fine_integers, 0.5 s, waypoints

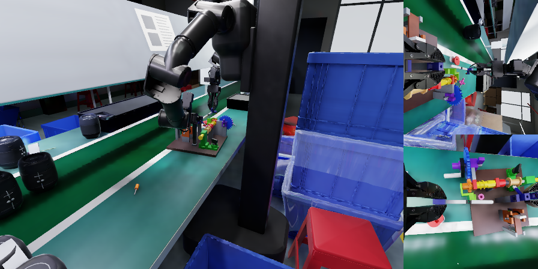R 182 -222 159, -4 26 -96, 100 -2 -4, 12. L 170 20 168, 10 -96 -27, -99 -11 0, 20. Camera -341 1039 533, 40 -83 -38, -90 -43 0
18214,-22207,15884,-20840,-20387,-2369,1200,16963,2010,16763,14986,-13508,11348,1963

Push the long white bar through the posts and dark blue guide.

18984,-16645,16204,-19536,-21802,-2555,0,16945,2002,16787,14979,-13500,11352,0
